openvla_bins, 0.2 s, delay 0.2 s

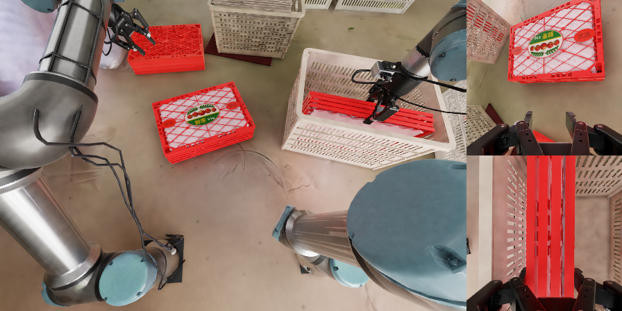R 458 -142 595, -6 47 88, 24 -85 47, 69. L -327 -415 658, 50 30 81, -82 47 33, 55. Camera 749, 2 -39 -92

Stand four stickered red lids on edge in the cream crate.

128 125 120 128 128 128 255 128 128 128 128 128 128 159
